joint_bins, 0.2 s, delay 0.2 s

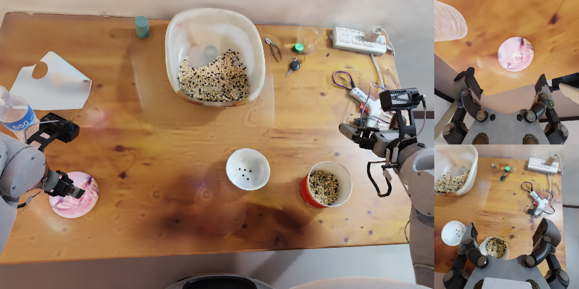R joints -89 -79 92 -126 -77 -2 65, 452 -242 204, 78 11 -61, 14 -99 -1, 121. L joints 87 -35 -86 -99 38 -16 -78, 339 439 96, 13 -2 -99, -42 -91 -4, 114. Camera 148 202 855, 35 -15 -93, -3 -99 14

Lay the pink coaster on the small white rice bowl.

128 128 128 128 128 128 128 255 118 131 146 134 127 130 130 255
